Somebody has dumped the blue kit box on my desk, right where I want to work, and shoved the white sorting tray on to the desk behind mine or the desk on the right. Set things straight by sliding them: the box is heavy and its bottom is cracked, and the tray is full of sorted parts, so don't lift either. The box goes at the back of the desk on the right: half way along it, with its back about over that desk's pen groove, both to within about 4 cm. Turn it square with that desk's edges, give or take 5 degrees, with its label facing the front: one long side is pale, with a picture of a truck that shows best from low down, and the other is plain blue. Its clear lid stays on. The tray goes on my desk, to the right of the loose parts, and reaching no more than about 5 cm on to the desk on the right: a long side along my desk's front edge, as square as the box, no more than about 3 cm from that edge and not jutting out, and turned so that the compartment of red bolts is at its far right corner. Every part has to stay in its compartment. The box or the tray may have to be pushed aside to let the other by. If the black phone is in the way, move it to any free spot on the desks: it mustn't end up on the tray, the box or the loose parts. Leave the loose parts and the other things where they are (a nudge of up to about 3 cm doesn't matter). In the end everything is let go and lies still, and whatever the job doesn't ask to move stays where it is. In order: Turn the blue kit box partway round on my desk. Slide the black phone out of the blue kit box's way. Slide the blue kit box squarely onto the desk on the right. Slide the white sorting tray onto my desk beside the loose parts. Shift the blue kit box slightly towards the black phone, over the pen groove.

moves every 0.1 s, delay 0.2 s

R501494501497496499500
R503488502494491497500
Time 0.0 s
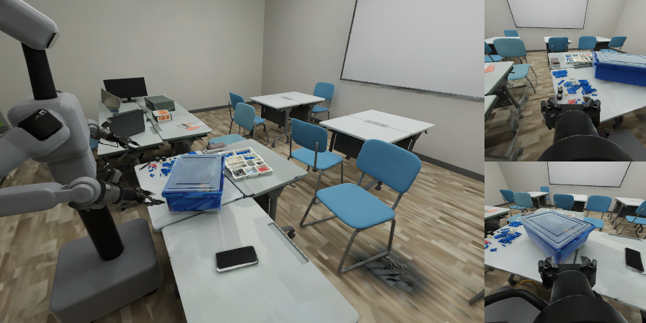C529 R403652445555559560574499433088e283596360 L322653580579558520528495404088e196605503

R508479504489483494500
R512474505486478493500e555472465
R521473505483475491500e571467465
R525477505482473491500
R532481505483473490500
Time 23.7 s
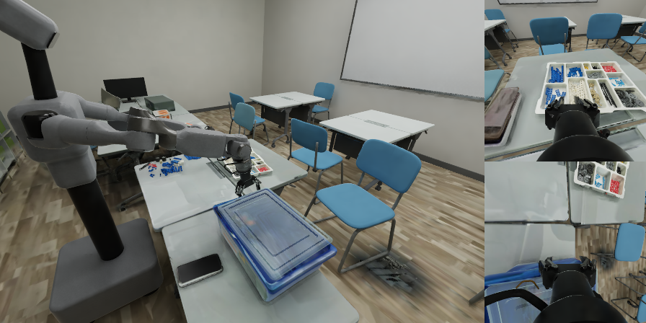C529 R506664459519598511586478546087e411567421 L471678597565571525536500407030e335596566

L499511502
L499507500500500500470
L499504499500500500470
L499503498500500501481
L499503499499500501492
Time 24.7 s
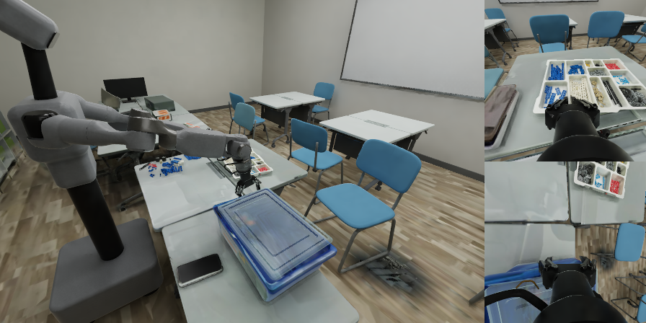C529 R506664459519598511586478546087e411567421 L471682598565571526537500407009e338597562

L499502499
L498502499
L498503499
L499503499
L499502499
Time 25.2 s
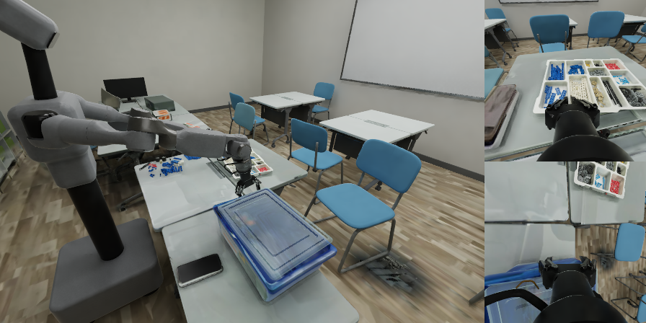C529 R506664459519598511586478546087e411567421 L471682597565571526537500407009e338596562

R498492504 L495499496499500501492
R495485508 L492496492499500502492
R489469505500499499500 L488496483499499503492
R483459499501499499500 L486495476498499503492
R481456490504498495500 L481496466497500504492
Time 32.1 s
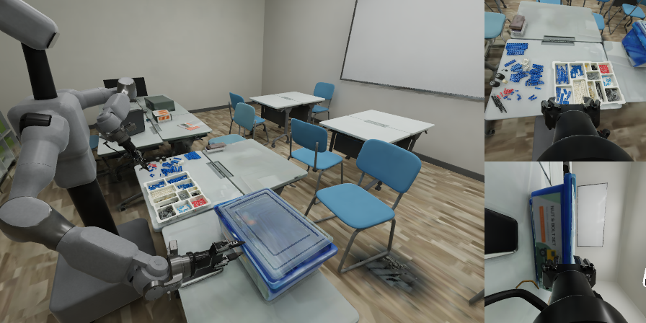C529 R499656381587517546516402508048e354600356 L365651509541591510547488413087e323558587

R486500490
R486500490501501499490
R489500492
R493500494e497492496
R497500497500501499520e500494497
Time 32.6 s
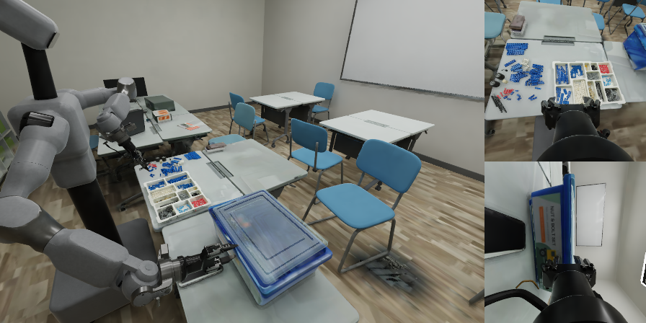C529 R493656378587516546515401507048e350597353 L365651509541591510547488413087e323558587

R499500498500501499520
R500500499500500500517
R500500500500500500506
hold
hold
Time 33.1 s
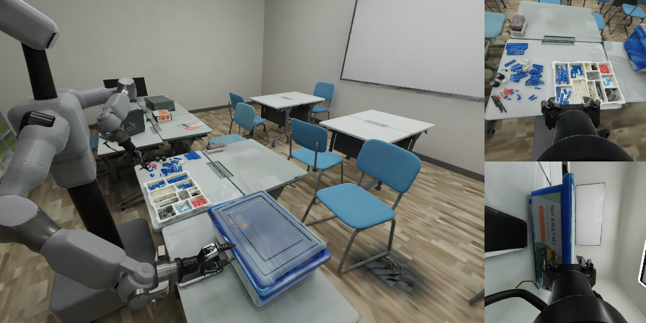C529 R491656376588515545514401506065e350595352 L365651509541591510547488413087e323558587

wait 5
R494499497
R488498494
R476497489
R468493486
R464485496500499501508
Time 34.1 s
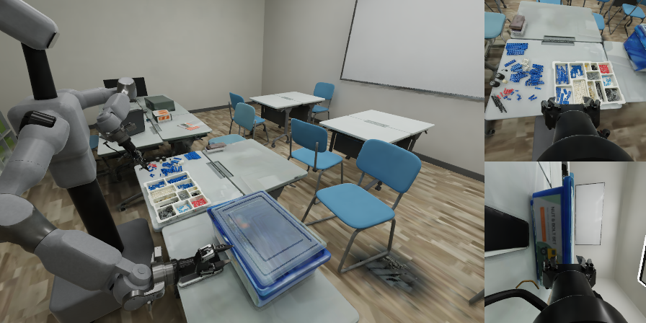C529 R488656374588515545514401506066e347593350 L365651509541591510547488413087e323558587

R465475508500499500508
R469469522501498499516
R472468527501499500512
R480473523501499500512
R486480518501498499506
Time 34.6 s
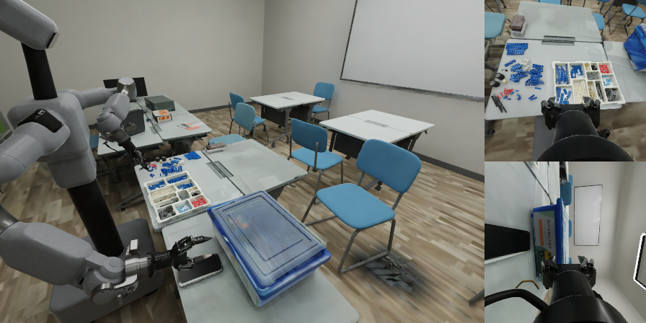C529 R471645375588514545513401506079e333581344 L365651509541591510547488413087e323558587

R494492508
R498499503
hold
hold
hold
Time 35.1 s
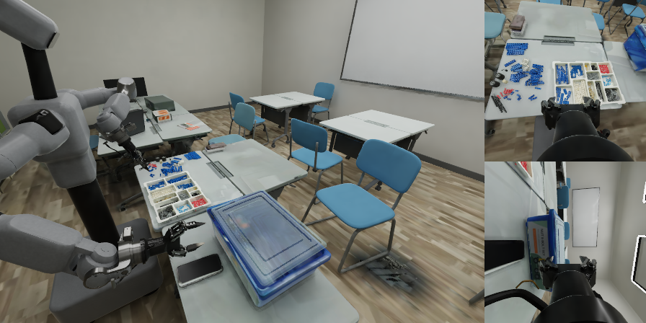C529 R467638380588513546512401505087e326578343 L365651509541591510547488413087e323558587

hold
hold
hold
hold
hold
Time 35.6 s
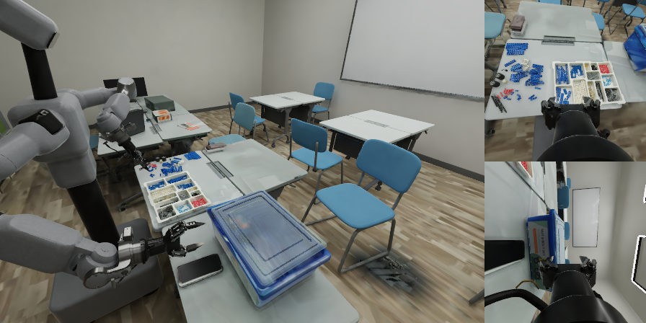C529 R467639380588513546512401505087e326578343 L365651509541591510547488413087e323558587

hold
hold
hold
hold
hold
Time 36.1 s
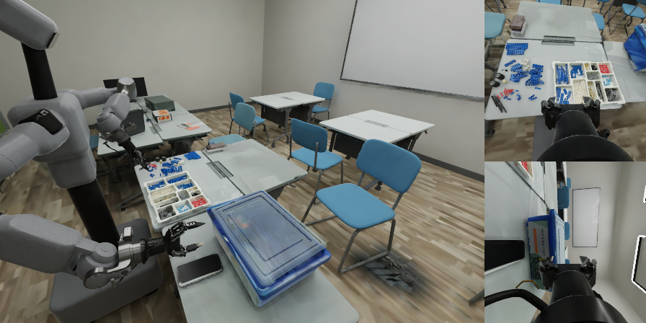C529 R467639380588513546512401505087e326578343 L365651509541591510547488413087e323558587

done
